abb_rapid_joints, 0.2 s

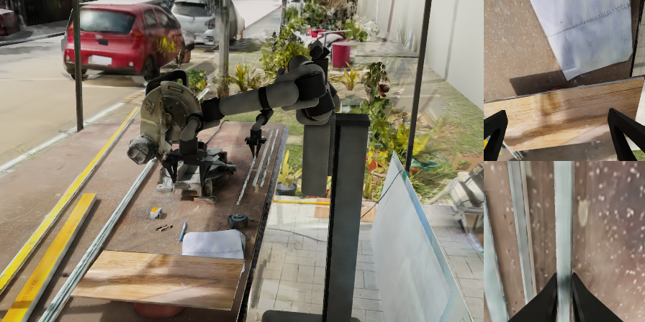R joints -47 66 -85 -42 3 -39 -37, 273 -543 24, 0 14 -99, 100 -1 0, 12. L joints -70 90 -67 -104 -5 -3 -74, 370 423 276, 2 9 -100, -99 15 -1, 89. Camera 12 1789 853, 13 -93 -34, -99 -14 0
T_ROB_R: MoveAbsJ [-47.1,65.9,-84.8,-42.3,3.0,-38.6,-37.3], vmax, fine, tool0;
T_ROB_R: g_MoveTo 11.8;
T_ROB_L: MoveAbsJ [-69.9,89.8,-66.7,-104.5,-4.9,-2.6,-73.9], vmax, fine, tool0;
T_ROB_L: g_MoveTo 89.0;

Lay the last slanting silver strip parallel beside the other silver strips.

T_ROB_R: MoveAbsJ [-45.8,65.0,-83.6,-40.7,2.5,-39.5,-36.6], vmax, fine, tool0;
T_ROB_R: g_MoveTo 0.0;
T_ROB_L: g_MoveTo 89.6;
